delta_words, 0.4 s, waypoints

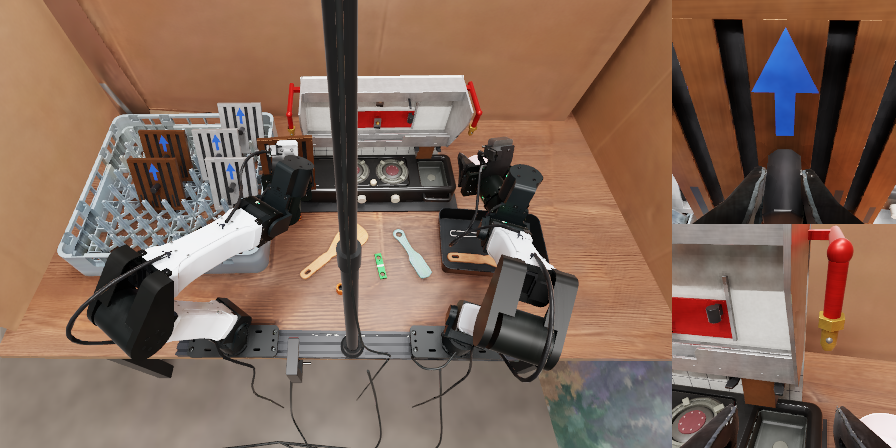R 308 638 566, -17 15 97, 99 1 17, 42. L -116 658 541, -8 45 89, 100 1 9, 16. Camera 880, 0 86 52, 100 1 0

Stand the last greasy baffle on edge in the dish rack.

R right 0 open 1 L left 145 up 14 near 17 tipnear 1 cw 3 tipleft 1 close 16
